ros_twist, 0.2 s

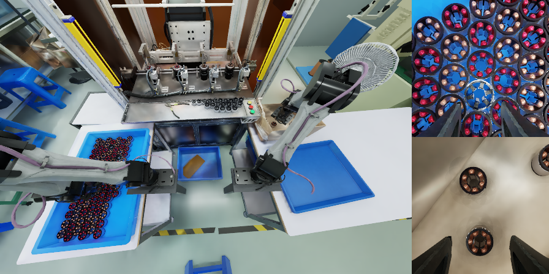R 379 -506 -59, 30 -32 -90, -73 -68 0, 53. L -9 557 -69, 21 46 -86, 92 -39 2, 35. Camera -87 0 565, 47 -1 -88, -2 -100 1

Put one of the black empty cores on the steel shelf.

right_twist: {linear: {x: 0.000, y: -0.001, z: 0.003}, angular: {x: 0.00, y: 0.00, z: 0.00}}
right_gripper: {position: 0.052}
left_twist: {linear: {x: -0.002, y: -0.002, z: -0.031}, angular: {x: -0.01, y: -0.01, z: 0.02}}
left_gripper: {position: 0.034}
